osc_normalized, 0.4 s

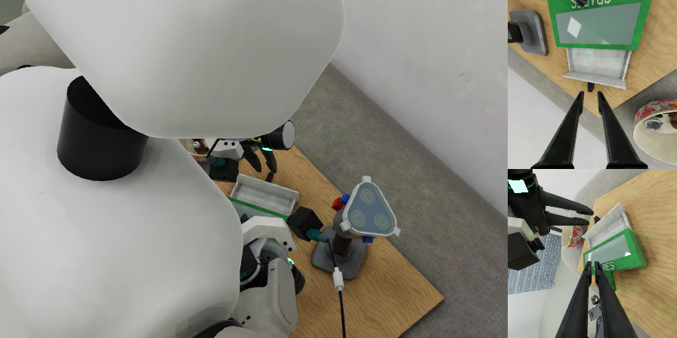R 205 79 63, 43 77 -47, 24 -59 -77, 0. L 287 142 57, 20 -32 -93, -49 79 -37, 17. Camera -46 -261 819, 34 44 -83, 79 -61 0

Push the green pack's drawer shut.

[0.002, -0.004, -0.026, -0.003, -0.005, 0.005, 1.00, 0.006, -0.009, -0.025, 0.000, 0.000, 0.000, 0.25]
